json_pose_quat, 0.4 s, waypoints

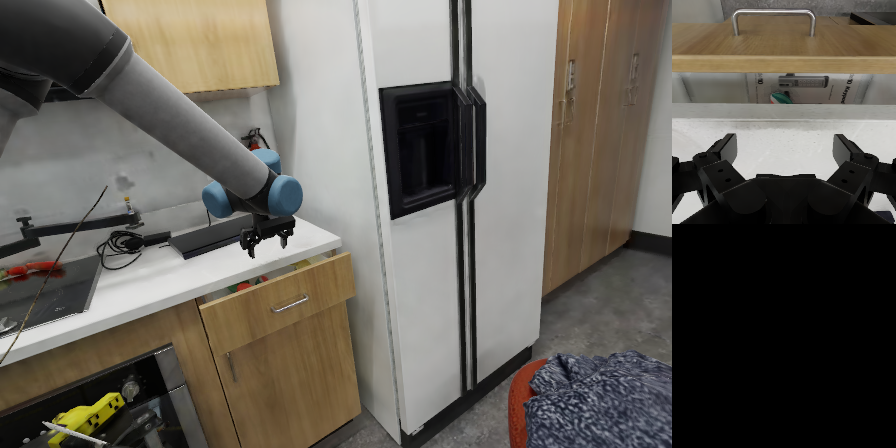R 615 331 38, 9 41 -91, -97 22 1, 85. Camera 190 -455 378, 63 71 -32, 71 -69 -13
{"arm": {"position": [0.615, 0.331, 0.038], "rotation": [0.166, -0.608, 0.764, 0.138], "gripper": 0.085}}

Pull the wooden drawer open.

{"arm": {"position": [0.613, 0.312, 0.017], "rotation": [0.169, -0.607, 0.764, 0.137]}}
